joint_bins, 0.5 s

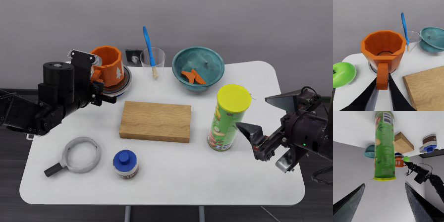R joints 4 47 23 -11 -30 159, 266 -201 221, 66 55 -51, -64 76 0, 87. L joints -18 106 40 33 -1 2, 430 164 104, 78 -26 -57, -32 -95 0, 15. Camera -33 -27 708, 53 1 -85, 0 -100 -1

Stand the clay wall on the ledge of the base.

128 128 128 128 128 128 255 129 137 126 140 129 129 0
